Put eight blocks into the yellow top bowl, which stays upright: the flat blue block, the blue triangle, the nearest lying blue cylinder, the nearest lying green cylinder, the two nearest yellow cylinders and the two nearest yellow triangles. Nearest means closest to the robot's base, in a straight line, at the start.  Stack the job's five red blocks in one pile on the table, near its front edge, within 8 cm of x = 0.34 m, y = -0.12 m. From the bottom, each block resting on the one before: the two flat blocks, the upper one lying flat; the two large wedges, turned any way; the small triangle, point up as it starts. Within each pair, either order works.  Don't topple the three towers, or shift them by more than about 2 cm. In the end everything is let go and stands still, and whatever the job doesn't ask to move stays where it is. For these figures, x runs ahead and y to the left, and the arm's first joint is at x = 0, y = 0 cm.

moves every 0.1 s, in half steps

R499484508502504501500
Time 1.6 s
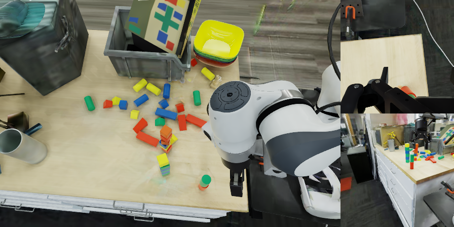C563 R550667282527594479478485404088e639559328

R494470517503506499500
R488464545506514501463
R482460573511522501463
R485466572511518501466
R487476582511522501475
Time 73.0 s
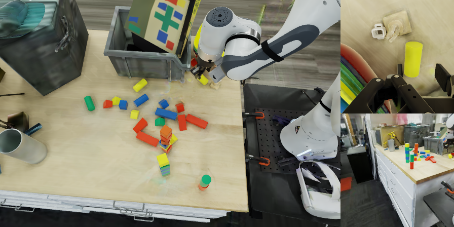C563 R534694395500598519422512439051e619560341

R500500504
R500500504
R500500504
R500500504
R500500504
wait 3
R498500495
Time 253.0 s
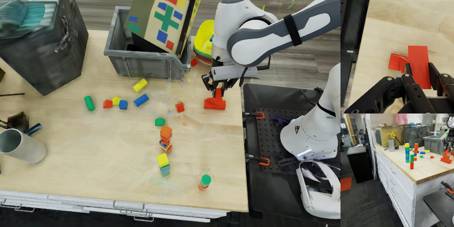C563 R545685363503596473401500488029e636559339

R514520502
R512520503
R509520504
R507522503
R505522502
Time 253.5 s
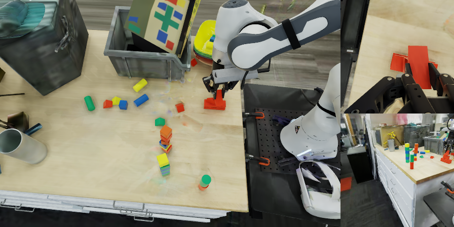C563 R546688363503596474401500488029e636559339

R506518501
R504512500
R503506499
R503504499
R503502497
R503502497
R503502497
R503502497
R503502497
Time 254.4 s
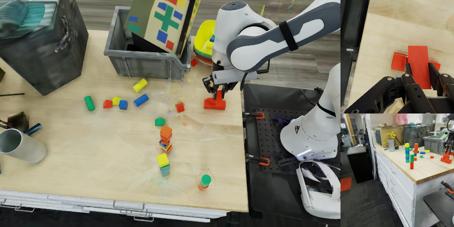C563 R547690364503596474401500488029e634559339

R502502496
R500502496
R500500496
R498500495
R500500496
R500500496
R500500496
R497500497
R497500497
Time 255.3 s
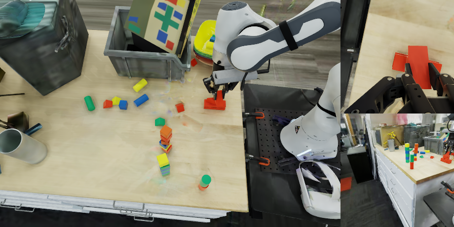C563 R547690364503596473401500488029e634559340

hold
hold
hold
R499502497
R499506497
R501506498
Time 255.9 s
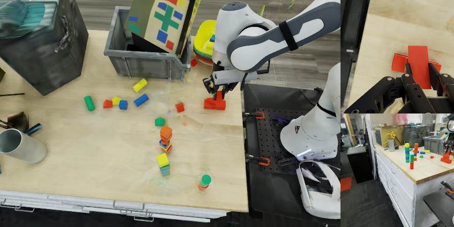C563 R547691363503596473401500488029e634559340

R500506500
R500504500500500500527
R500504500500500500527
R500502500500500500527
R500502500500500500520
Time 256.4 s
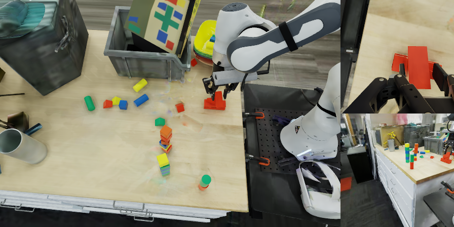C563 R547691363503596473401500488049e634559340

R500502500500500500511
hold
hold
hold
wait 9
R500484500500500500525
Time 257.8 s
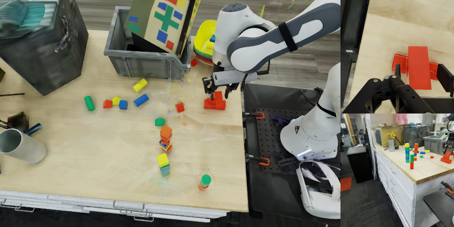C563 R547691363503596473401500488058e634559340

R498468499500500500525
R498462499501492498522
R498458499502484495514
R502462496504472491505
R503468497507462485500
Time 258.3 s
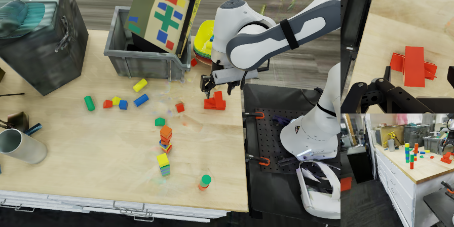C563 R546688363504596473401499483082e635559340

R504478500507456484500
R504486502509452480500
R502494505507452479500
R500500509506452477500
R499500511506452477500
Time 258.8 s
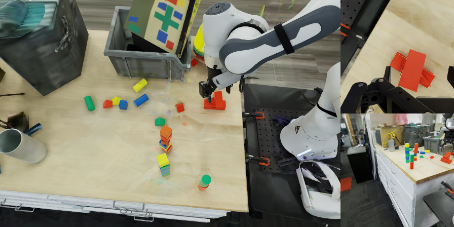C563 R546687361518596479411507454082e630559339

R500500513505452474500
R500500513505452474500
R500498513504452473500
R499498513501452474500
R498496514499452473500
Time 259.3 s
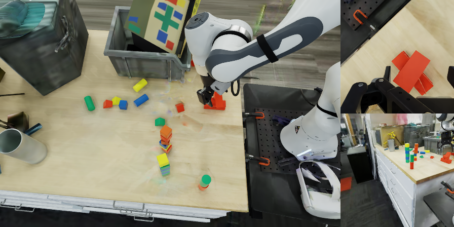C563 R546688360532593485427515433082e620560339

R500496515499454473500
R499494517498454471500
R499494517498454471500
R497494516496454470500
R497494516494456469500
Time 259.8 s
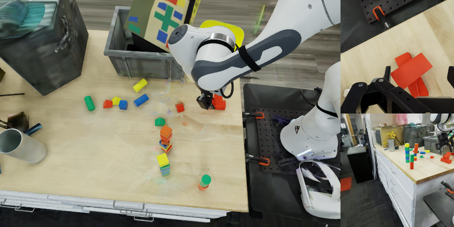C563 R546689360547588491450519415082e610562338

R497494516494456469500
R497494516492458470500
R497494516492458470500
R497492516490458469500
R497492516490460469500
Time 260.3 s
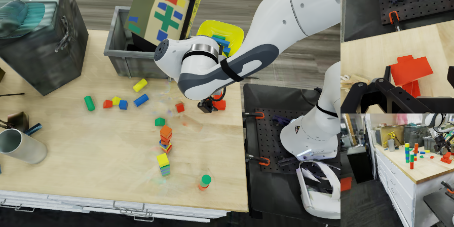C563 R547691359562578498479515403082e599567336

R497492516489460466500
R495492515487462466500
R494494517487462466500
R494494517484464467500
R496496518487468470500
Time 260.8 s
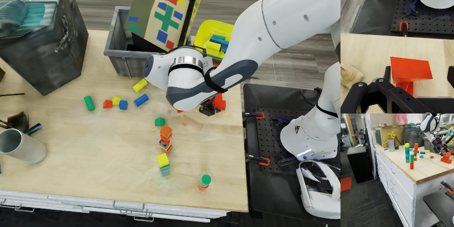C563 R548693359574567504503504400082e589572335

R498498519490474474500
R496494518498482481500
R499494517501488487500
R499494517504494491500
R501494516505494494500
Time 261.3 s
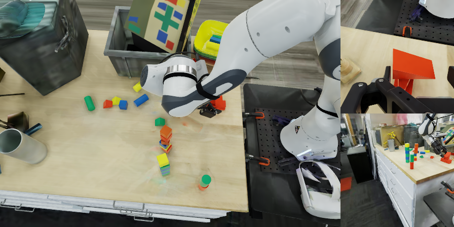C563 R549695359579561507510498401082e584576335

R501492516507496494500
R501490518506496496500
R499488517506496496500
R499488517506496496500
R499486517506496496500
R499486517506496496500
R497486516506496496500
R497486516506496496500
R497486516506496496500
R497486516506496496500
R497486516506496496500
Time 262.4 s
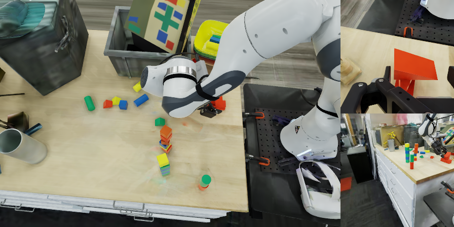C563 R549696360579560508511499401082e583576335

R499486513505498498500
R499490508
R498494504
R501494503
R502494501
R502494501
R500496500
R500496500
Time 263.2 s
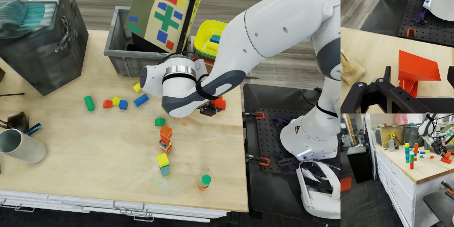C563 R549695361579560510513499401082e583576335

R500496500
R502496501
hold
hold
hold
R500498500503500499460
